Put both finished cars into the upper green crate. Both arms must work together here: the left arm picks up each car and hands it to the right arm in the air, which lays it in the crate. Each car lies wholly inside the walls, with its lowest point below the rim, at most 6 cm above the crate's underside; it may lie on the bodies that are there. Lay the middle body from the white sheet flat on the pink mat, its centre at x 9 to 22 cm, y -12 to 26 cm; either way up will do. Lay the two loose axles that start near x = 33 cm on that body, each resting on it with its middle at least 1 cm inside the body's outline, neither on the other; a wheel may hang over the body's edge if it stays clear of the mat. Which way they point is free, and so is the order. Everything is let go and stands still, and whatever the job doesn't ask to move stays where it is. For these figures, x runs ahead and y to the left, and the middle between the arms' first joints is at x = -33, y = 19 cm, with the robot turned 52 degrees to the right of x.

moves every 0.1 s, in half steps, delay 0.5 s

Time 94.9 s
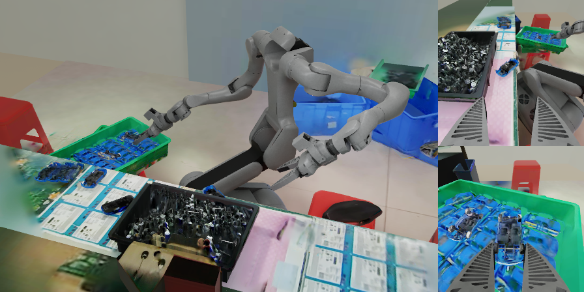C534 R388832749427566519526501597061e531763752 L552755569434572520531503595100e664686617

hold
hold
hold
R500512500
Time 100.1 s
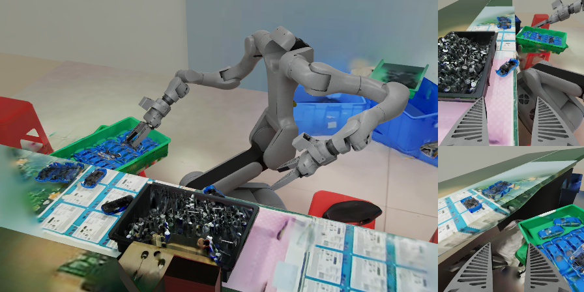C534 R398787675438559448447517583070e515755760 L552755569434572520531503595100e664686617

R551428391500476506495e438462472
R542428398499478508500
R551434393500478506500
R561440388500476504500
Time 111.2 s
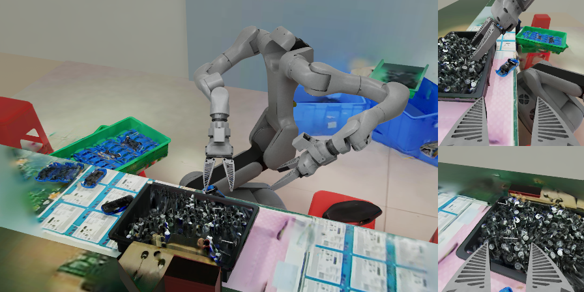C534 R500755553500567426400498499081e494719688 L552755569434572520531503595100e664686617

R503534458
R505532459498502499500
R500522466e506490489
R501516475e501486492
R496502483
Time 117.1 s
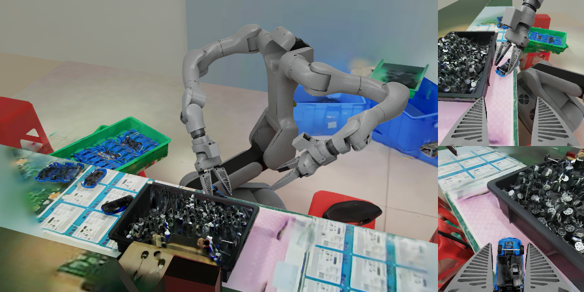C534 R503783575535576445417498445071e477710704 L552755569434572520531503595100e664686617

R476416530499500502515
R481434523499500502514
R486452516499500502508
R493474508500500500505
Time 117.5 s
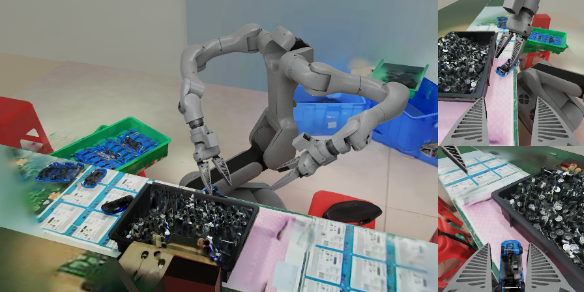C534 R501771578535576445417499445078e474705706 L552755569434572520531503595100e664686617

R497488501
R500494500
R498494499
R498494499
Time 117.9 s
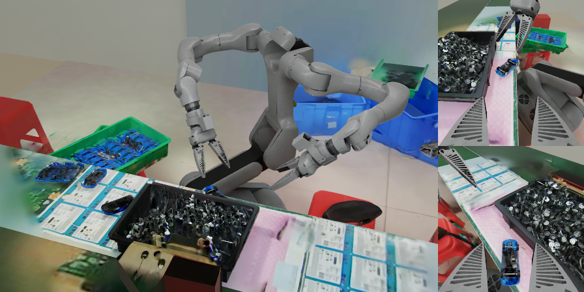C534 R498757583535576445417499445099e471699710 L552755569434572520531503595100e664686617

R500494500
R500494500
hold
hold
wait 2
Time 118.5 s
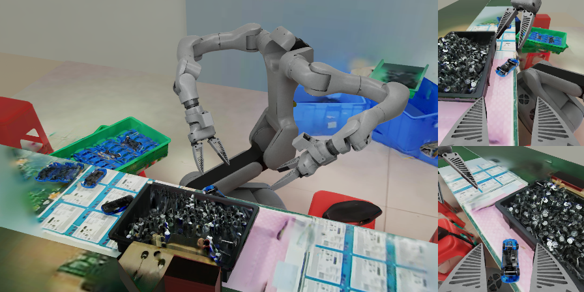C534 R497755584535576445417499445101e470698710 L552755569434572520531503595100e664686617

hold
hold
hold
hold
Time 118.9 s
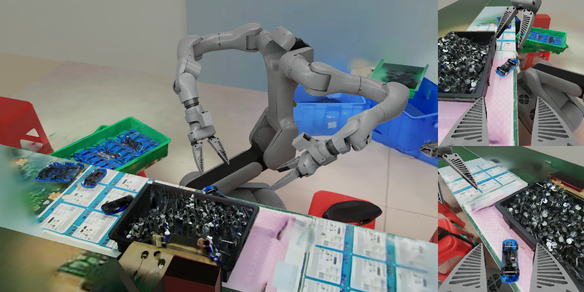C534 R497755584535576445416499445101e470697710 L552755569434572520531503595100e664686617

hold
hold
hold
hold
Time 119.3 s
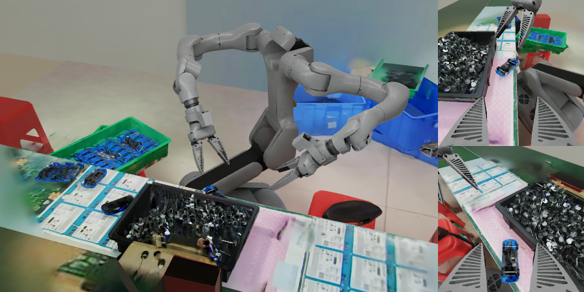C534 R497755584535576445417499445101e470697710 L552755569434572520531503595100e664686617

hold
hold
hold
hold
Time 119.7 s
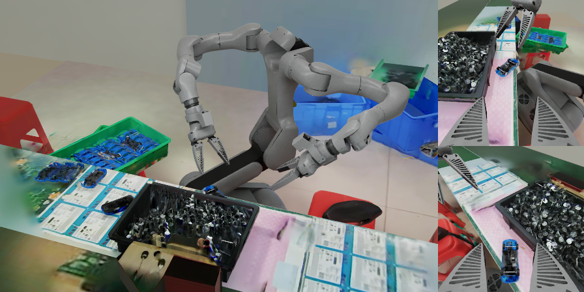C534 R497755584535576445417499445101e470697710 L552755569434572520531503595100e664686617

done
